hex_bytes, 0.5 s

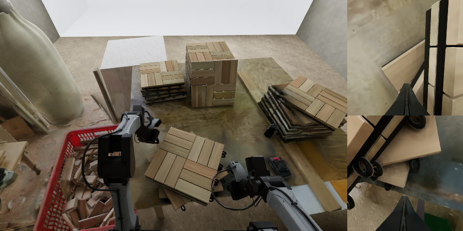R 230 758 251, -35 90 26, 90 25 35, 0. L -96 754 490, 46 88 12, 84 -39 -37, 0. Camera 825, -1 75 66, 100 1 0

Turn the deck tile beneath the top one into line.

951A258139077126A1FFF5767936C087B89A50CFFF
